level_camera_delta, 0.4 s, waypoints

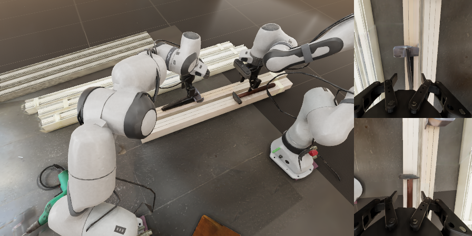R 391 804 765, -1 100 -1, -39 0 92, 74. L 50 805 716, -2 100 1, 38 2 -93, 75. Camera 979, 0 83 56, 100 0 0

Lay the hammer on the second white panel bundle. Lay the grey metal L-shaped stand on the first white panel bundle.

R502475497501502499500 L505476502499500497499
